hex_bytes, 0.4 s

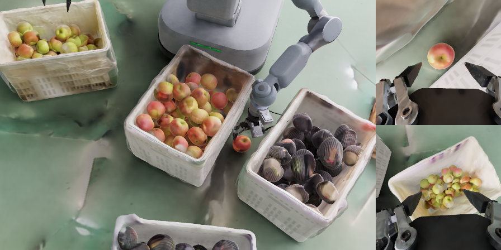R -521 1092 1197, -16 92 -35, -97 -9 22, 101. L 310 1418 758, -11 98 -14, -94 -15 -30, 101. Camera 1496, 3 86 50, 100 -4 0

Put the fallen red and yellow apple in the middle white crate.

8008008008008008000058197FF921800800800000
